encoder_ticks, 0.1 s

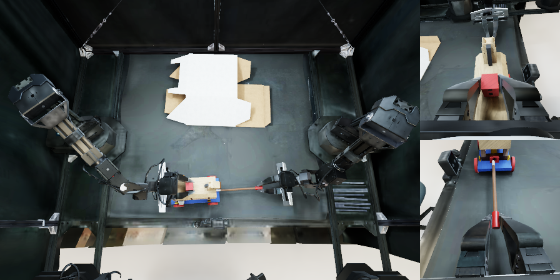R joints 55 10 60 61 -54 -18, -193 -158 42, -8 89 -45, 100 8 -1, 10. L joints -48 -3 36 77 43 -102, -203 90 157, 7 -85 -52, -100 -3 -8, 22. Camera -315 26 1022, 30 0 -95, 0 -100 0
2675,2166,2734,2742,1439,1845,10,1507,2016,2460,2923,2541,883,22

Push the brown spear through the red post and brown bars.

2658,2171,2728,2737,1451,1840,0,1504,2031,2466,2914,2530,881,0
